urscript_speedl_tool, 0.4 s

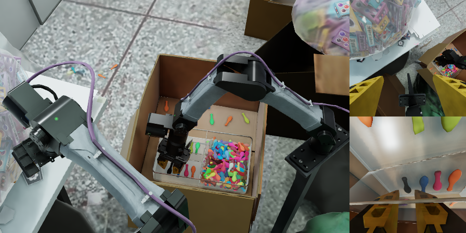R -15 1238 719, -17 97 -18, 91 8 -42, 25. L -261 792 504, -28 89 37, 78 -2 63, 93. Camera 1094, 0 80 60, 100 0 0

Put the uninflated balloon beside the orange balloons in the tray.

speedl(in_tool([0.006, 0.001, 0.028, 0.00, 0.00, 0.00]), a=5) # right
rq_move(183) # right
speedl(in_tool([0.000, 0.000, 0.000, 0.00, 0.00, 0.00]), a=5) # left
rq_move(0) # left
